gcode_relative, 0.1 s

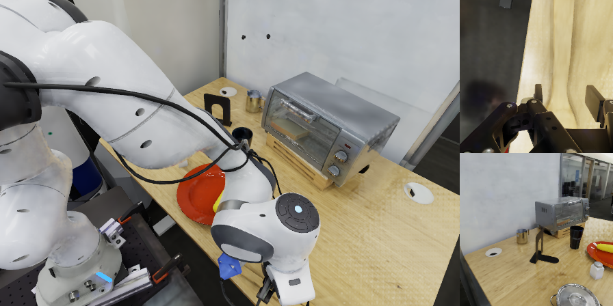R 322 -382 51, 0 1 -100, 97 24 0, 49. Camera 107 -468 732, 46 53 -71, 75 -66 0

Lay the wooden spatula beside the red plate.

G91 G1 X-0.1 Y-0.4 Z-6.4 A0.0 B0.0 C0.0 S50.3
